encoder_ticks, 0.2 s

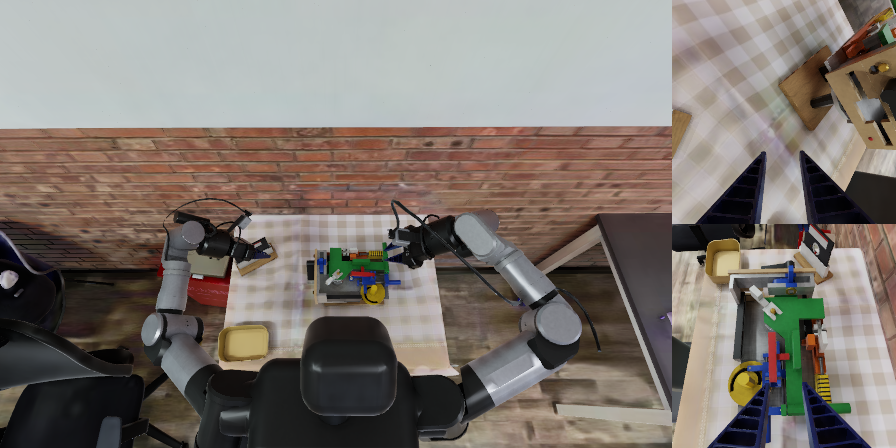R joints -87 -86 69 -94 41 -69 23, 393 -157 354, 1 70 -71, 100 0 2, 29. L joints -46 56 -15 -63 102 88 117, 451 230 212, 11 -72 -68, -54 -62 57, 29. Camera 25 -4 1296, 45 0 -89, -1 -100 0
1057,1070,2832,980,2514,1266,2312,29,1519,2680,1877,1331,3204,3055,3377,29

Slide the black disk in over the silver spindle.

1058,1070,2832,980,2514,1266,2312,30,1484,2682,1855,1357,3173,3069,3411,30
